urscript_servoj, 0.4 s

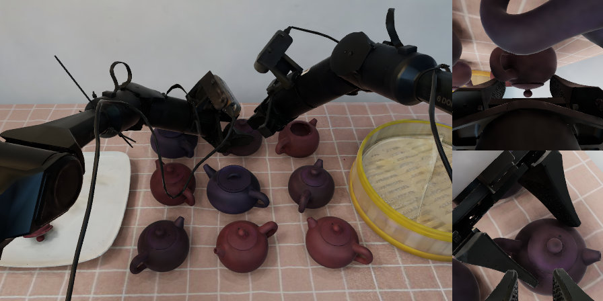R joints 20 130 -106 36 41 -63, 511 -19 112, 36 55 -75, 87 -50 6, 21. L joints -12 147 -115 -74 50 103, 548 12 55, 32 -79 -52, 93 36 2, 62. Camera 17 33 554, 69 1 -73, 0 -100 -1
servoj([0.3428, 2.2698, -1.8534, 0.6329, 0.7080, -1.1065]) # right
rq_move(201) # right
servoj([-0.2047, 2.5658, -2.0068, -1.2974, 0.8643, 1.8013]) # left
rq_move(97) # left

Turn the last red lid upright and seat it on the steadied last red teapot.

servoj([0.3922, 2.1245, -1.6593, 0.5218, 0.4953, -0.8163]) # right
rq_move(203) # right
servoj([-0.1876, 2.4167, -1.9001, -1.2747, 0.8544, 1.7868]) # left
rq_move(96) # left
